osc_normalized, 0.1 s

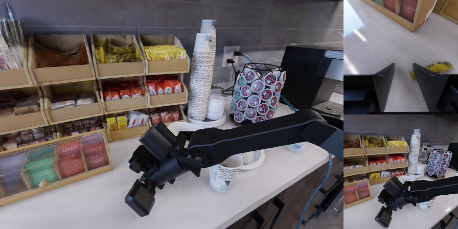R 430 476 14, 47 48 -74, 71 -70 0, 41. Camera 99 537 417, 80 -38 -47, -43 -90 2

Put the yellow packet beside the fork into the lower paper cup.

[-0.015, -0.026, -0.001, 0.000, 0.000, 0.000, 0.06]
